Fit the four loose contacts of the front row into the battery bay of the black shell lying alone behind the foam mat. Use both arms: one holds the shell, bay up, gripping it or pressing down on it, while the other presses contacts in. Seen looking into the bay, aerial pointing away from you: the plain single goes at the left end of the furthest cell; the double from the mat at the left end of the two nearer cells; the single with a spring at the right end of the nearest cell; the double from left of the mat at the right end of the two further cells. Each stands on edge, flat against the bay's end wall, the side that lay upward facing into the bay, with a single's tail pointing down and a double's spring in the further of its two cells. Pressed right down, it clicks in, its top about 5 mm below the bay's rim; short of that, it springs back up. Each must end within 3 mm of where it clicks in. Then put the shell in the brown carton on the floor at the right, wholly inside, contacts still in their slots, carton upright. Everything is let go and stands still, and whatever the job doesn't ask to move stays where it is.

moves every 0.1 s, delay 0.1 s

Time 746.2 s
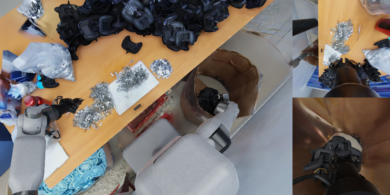C579 R641916329492593537599502515051e610765282 L419750299534581548412509548011e410657181

hold
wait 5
R500491497
R501483494
R501469490
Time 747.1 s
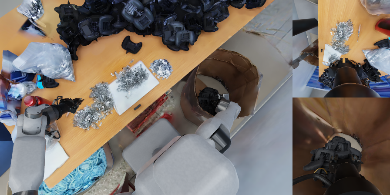C579 R641914330493592538599502515051e613760286 L419750299534581548412509548011e410657181

R497460485
R496450484e530437530
R495445483e529434521
R494445488
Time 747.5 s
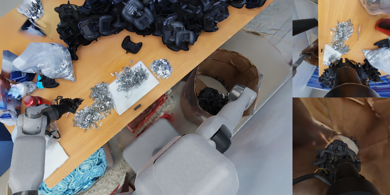C579 R643895327493592538599501516051e623739299 L419750299534581548412509548011e410657181

R494450489
R493458493
R497464494
R497475495
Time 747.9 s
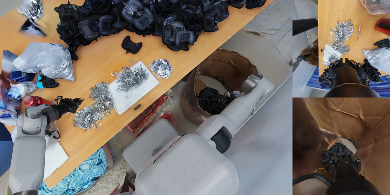C579 R642877325493593537599502515051e629718304 L419750299534581548412509548011e410657181

R498482497
R498491498
R500497500
hold
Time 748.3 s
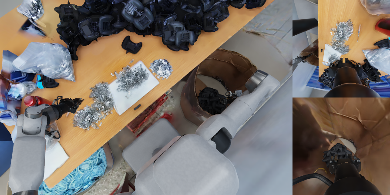C579 R641869324492593537599502515051e630710305 L419750299534581548412509548011e410657181

hold
hold
hold
hold
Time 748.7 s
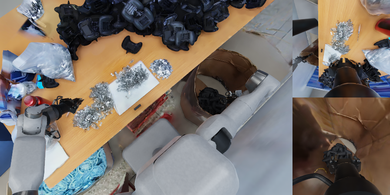C579 R641869324492593537599502515051e630710305 L419750299534581548412509548011e410657181

hold
hold
hold
hold
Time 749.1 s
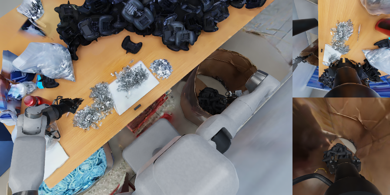C579 R641869324492593537599502515051e630710305 L419750299534581548412509548011e410657181

hold
hold
hold
hold
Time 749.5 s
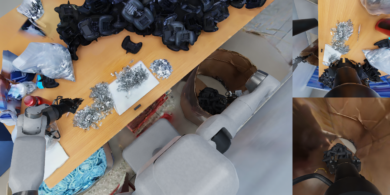C579 R641869324492593537599502515051e630710305 L419750299534581548412509548011e410657181

done
